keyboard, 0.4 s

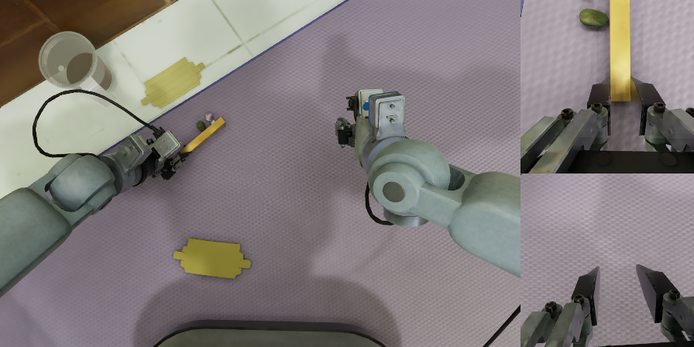R 156 729 155, -5 90 44, 99 0 12, 35. L -201 844 107, 37 88 30, 64 -1 -77, 16. Camera 860, -3 100 6, 100 3 0

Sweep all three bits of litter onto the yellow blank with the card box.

L> a39 w48 x3
